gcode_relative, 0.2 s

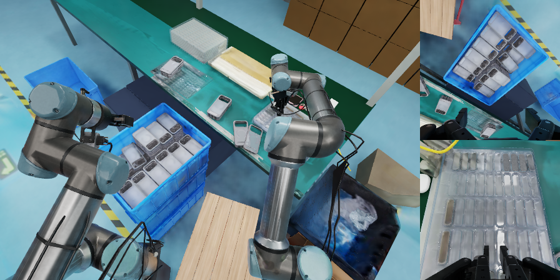R 749 -335 71, -24 -24 -94, -73 68 1, 20. L 373 356 420, 48 -2 -88, 2 100 -1, 88. Camera -82 48 1039, 55 0 -84, 3 -100 3

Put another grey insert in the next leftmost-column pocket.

T1 G91 G1 X-48.6 Y-42.1 Z-1.4 A0.0 B0.0 C0.0 S20.1
T2 G91 G1 X0.0 Y0.0 Z0.0 A0.0 B0.0 C0.0 S87.6
